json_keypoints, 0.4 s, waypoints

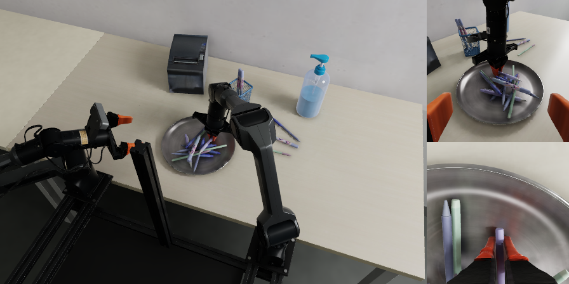R 326 -2 16, -5 7 -100, -11 -99 -7, 8. L 127 177 193, 68 -66 -31, -70 -71 -3, 98. Camera -398 -278 1019, 56 21 -80, 36 -93 0
{"right": {"points": [331.5, -10.6, 135.9, 327.6, 12.3, 17.3, 324.6, -15.9, 15.3]}, "left": {"points": [45.3, 256.4, 230.5, 85.9, 135.3, 190.8, 168.8, 219.6, 194.9]}}

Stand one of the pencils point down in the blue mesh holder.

{"right": {"points": [326.0, -20.4, 204.6, 327.9, 3.9, 86.7, 325.8, -15.8, 84.2]}, "left": {"points": [45.3, 256.5, 230.6, 85.5, 134.9, 190.9, 169.4, 220.1, 194.9]}}
